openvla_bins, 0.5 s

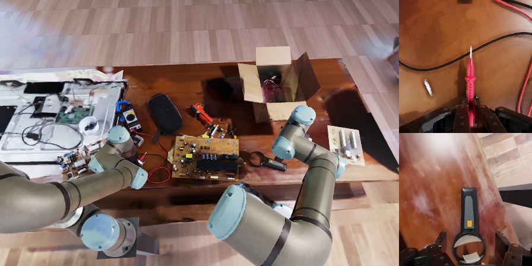R 366 93 1041, 2 51 86, -35 81 -47, 69. L -321 162 1142, 1 50 86, 87 42 -25, 9. Camera 1084, -1 -50 -86

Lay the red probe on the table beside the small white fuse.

128 128 128 128 128 128 203 128 127 128 128 128 128 61
